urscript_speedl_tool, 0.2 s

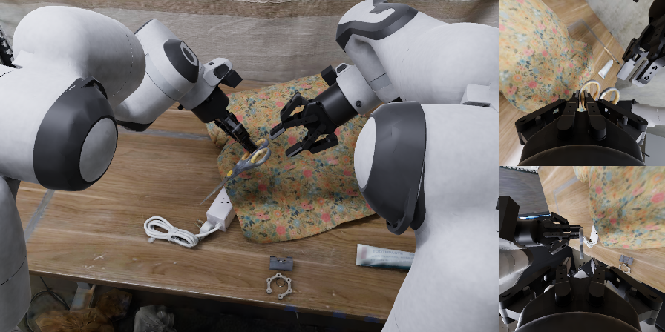R 73 693 678, -76 63 -16, 65 73 -21, 45. L -2 754 728, 62 76 -17, 37 -48 -79, 9. Camera 953, 0 75 66, 100 0 0

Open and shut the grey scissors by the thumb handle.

speedl(in_tool([0.001, 0.002, -0.001, -0.01, -0.01, 0.00]), a=5) # right
rq_move(121) # right
speedl(in_tool([0.001, 0.001, 0.001, 0.00, 0.00, 0.00]), a=5) # left
rq_move(255) # left
